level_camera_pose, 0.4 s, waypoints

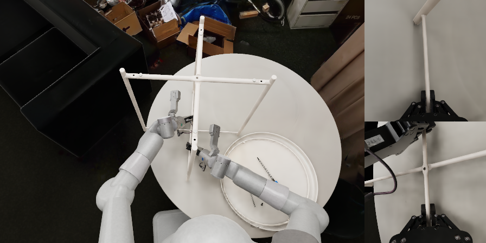R 36 1082 338, -44 69 57, 82 57 -6, 7. L 52 1082 487, 46 72 52, 86 -50 -7, 7. Camera 1113, 0 92 39, 100 0 0
R509771335456569557582557494007 L513771372546572552586450493007

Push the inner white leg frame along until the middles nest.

R513769338455567559580560494000 L516768375545572553587451493000
